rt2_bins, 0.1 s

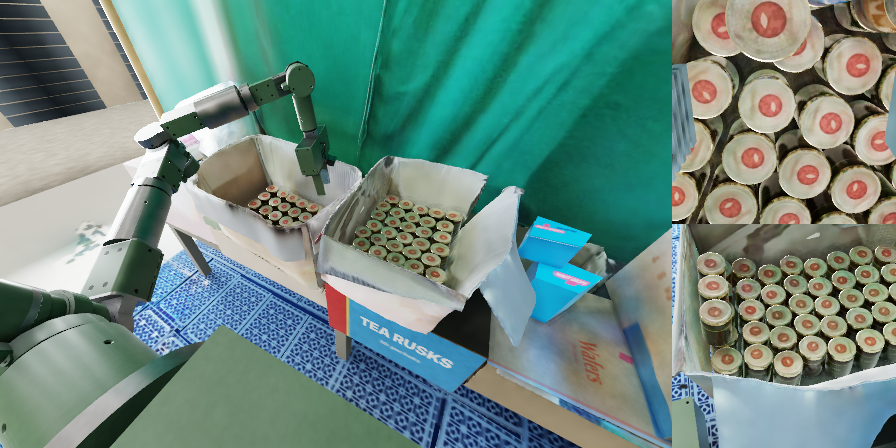R 478 -192 485, 23 80 -55, 96 -28 0, 86. L 644 350 228, 8 -12 -99, -96 -28 -4, 57. Base. Head 29 40. Camera 131 30 583, 67 37 -65, 46 -89 -3

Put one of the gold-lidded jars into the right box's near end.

0 128 128 128 128 128 128 0 128 128 126 125 123 131 89 128 128 128 128 128
